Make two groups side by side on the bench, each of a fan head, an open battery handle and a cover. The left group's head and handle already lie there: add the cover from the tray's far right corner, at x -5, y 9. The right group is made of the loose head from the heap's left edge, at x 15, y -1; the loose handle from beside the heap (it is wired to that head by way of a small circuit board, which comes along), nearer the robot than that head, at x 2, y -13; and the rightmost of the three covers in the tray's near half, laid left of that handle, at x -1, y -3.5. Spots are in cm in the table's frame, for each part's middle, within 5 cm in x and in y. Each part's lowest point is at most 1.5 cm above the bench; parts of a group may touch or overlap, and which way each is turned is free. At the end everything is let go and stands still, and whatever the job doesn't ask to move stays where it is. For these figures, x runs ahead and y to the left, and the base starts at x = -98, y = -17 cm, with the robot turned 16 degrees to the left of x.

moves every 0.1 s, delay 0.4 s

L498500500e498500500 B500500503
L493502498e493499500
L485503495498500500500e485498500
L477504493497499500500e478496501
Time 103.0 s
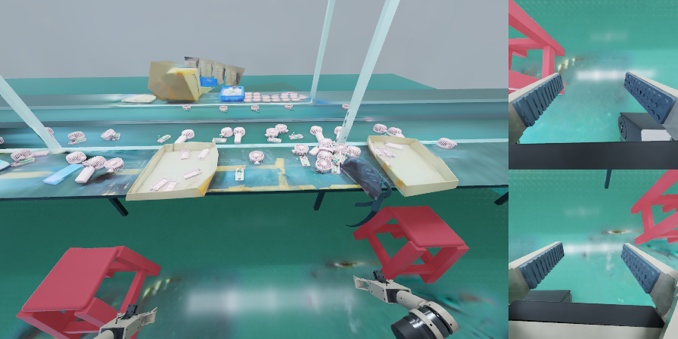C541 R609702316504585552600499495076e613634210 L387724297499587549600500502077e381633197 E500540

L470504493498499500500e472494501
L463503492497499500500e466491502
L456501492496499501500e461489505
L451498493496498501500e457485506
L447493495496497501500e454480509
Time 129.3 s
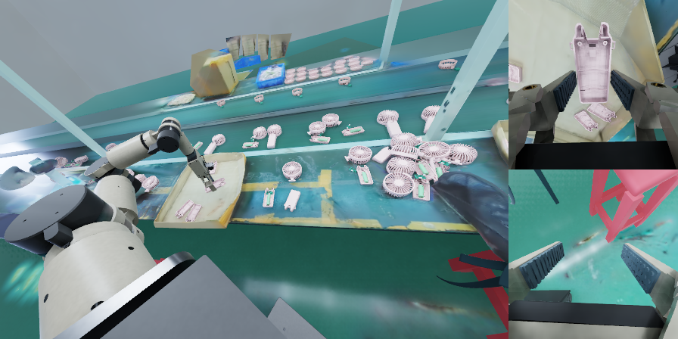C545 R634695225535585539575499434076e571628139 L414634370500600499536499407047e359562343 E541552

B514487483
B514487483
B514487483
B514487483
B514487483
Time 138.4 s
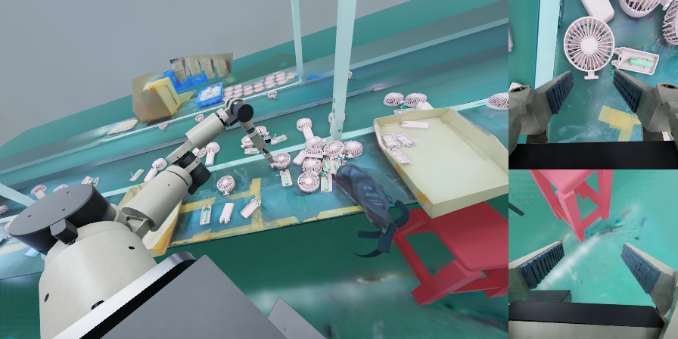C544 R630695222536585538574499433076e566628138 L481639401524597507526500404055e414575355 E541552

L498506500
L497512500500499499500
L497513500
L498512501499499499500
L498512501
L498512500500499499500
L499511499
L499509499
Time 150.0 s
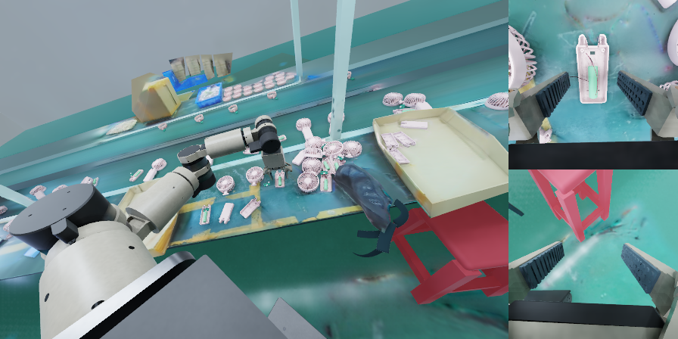C544 R631695222536585538574499433076e566628138 L487654380502599510600499490063e426576352 E541552

L500501500501500500461
L500500500501500500461
L499500500500500500471
L500500500500500500486
L500500500500500500486
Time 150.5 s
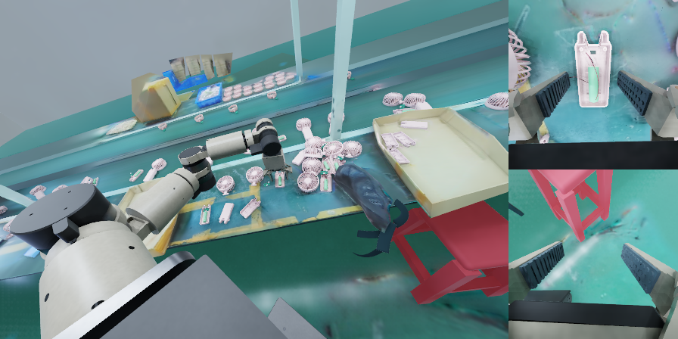C544 R631695222536585538574499433076e566628138 L487655380502599511600499490046e425577352 E541552

L500500500500500500486
L500496500
L500493500
L500486500
L500480500
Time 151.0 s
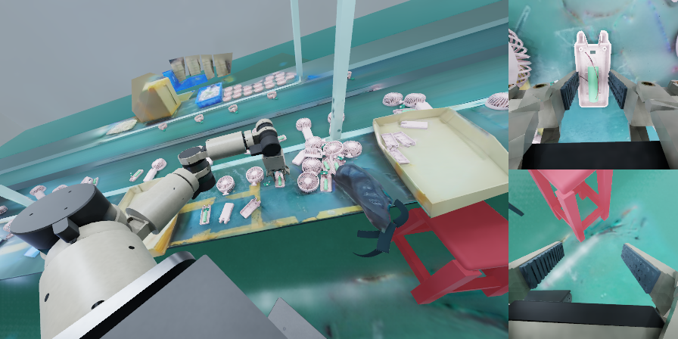C544 R631695222536585538574499433076e566628138 L487656380502599511600500490039e425576352 E541552

L501488501
L501498501
hold
hold
hold
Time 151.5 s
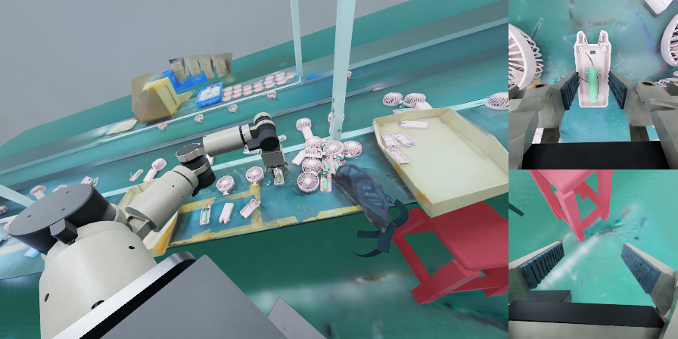C544 R631695222536585538574499433076e566628138 L487649380502599511600500490039e425574353 E541552

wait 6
L499501495e500501500
L496502484499498501490e496504500
L493503472498496501490e492507500
L490503463499495501490e488510500
L486502460499494501490e485512500
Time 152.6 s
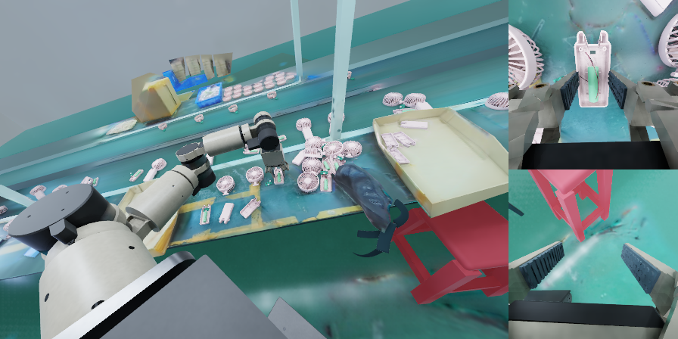C544 R631695222536585538574499433076e566628138 L487649378501599510600500491039e424575353 E541552

L484500462500494500490e484512499
L484498467501494499490e485511499
L487498474501495499490e488508499
L492499485e493504499
L497499495e497502500
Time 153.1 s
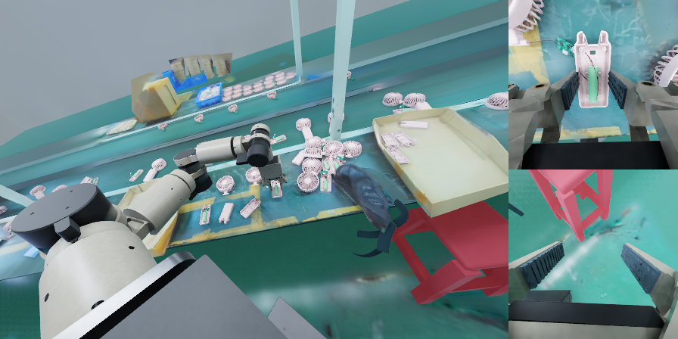C544 R631695222536585538574499433076e566628138 L480650360499600509600501501039e419579353 E541552

hold
hold
hold
hold
hold
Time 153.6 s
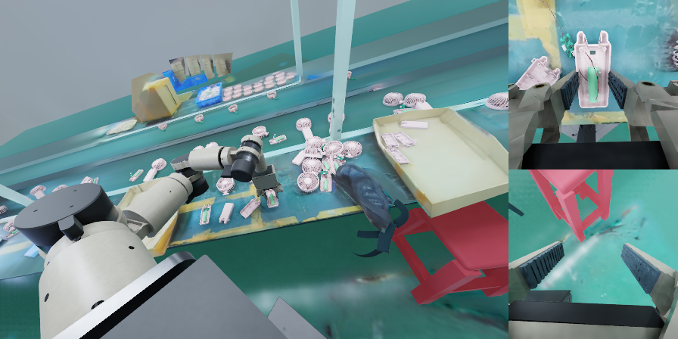C544 R631695222536585538574499433076e566628138 L476649352499599510600500505039e415582352 E541552

L500505500
L500510500500499499490
L499511500
L499510500
L499508500
L499507500
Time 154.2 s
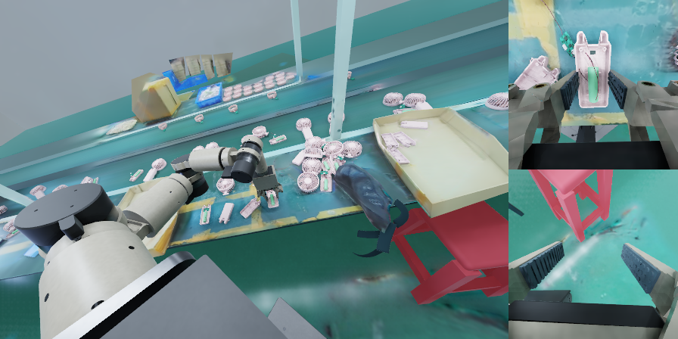C544 R631695222536585538574499433076e566628138 L477651352500599510600499506039e415583352 E541552

L500504500500500500516
L500501500500500500516
L500500500500500500513
hold
hold
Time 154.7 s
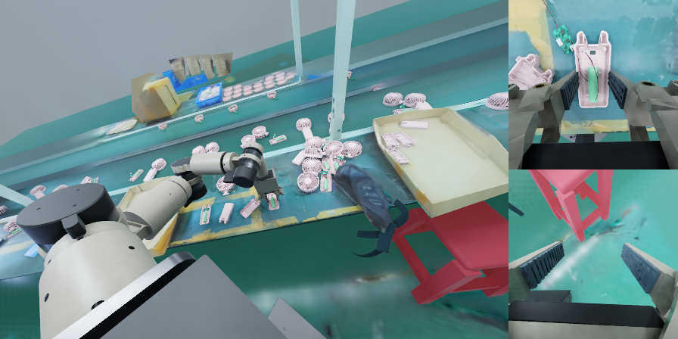C544 R631695222536585538574499433076e566628138 L476655352500599510600499506046e414585351 E541552

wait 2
L500495500
L499490500
L500481501507500501516
L500473501514500501516
L499465498513501500511
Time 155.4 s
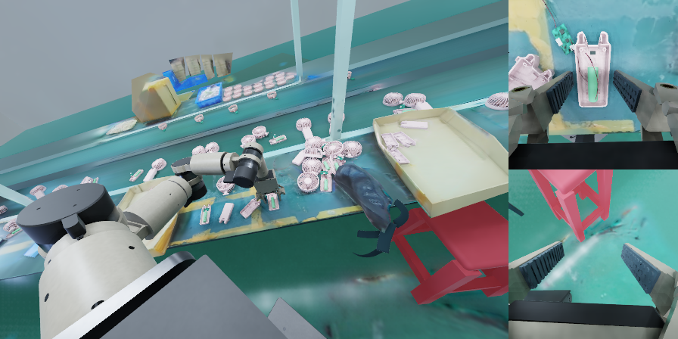C544 R631695222536585538574499433076e566628138 L476654352500599510600499506054e415584352 E541552

L497458497510501501500
L494458494505500500500
L491460490
L495478494
L501496499
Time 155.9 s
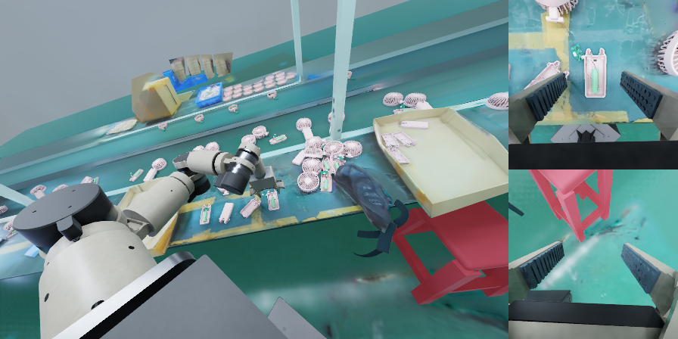C544 R631695222536585538574499433076e566628138 L474636352498596529600500506070e419579353 E541552

hold
hold
hold
hold
hold
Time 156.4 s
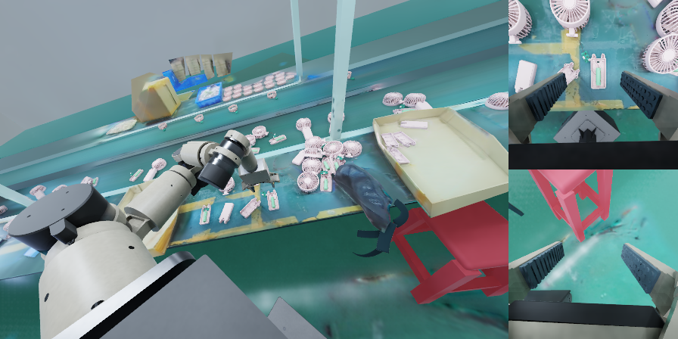C544 R631695222536585538574499433076e566628138 L472628350499595530600499506070e421574354 E541552

hold
hold
hold
hold
hold
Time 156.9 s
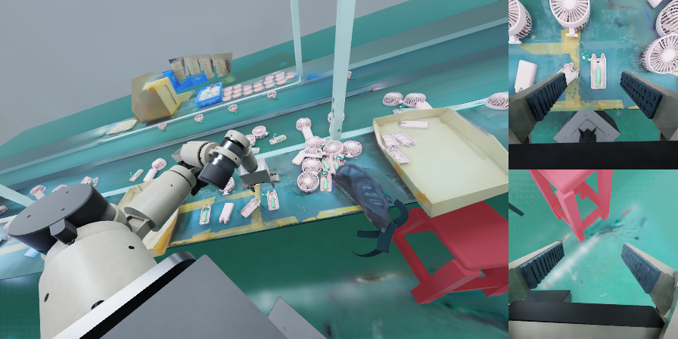C544 R631695222536585538574499433076e566628138 L472628350499595530600499506070e421574354 E541552

hold
hold
hold
hold
hold
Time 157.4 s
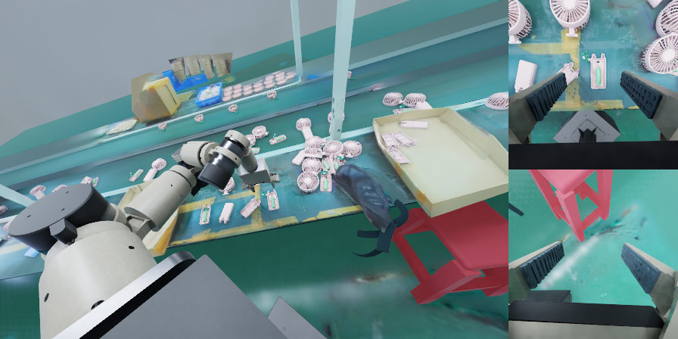C544 R631695222536585538574499433076e566628138 L472628350499595530600499506070e421574354 E541552

done
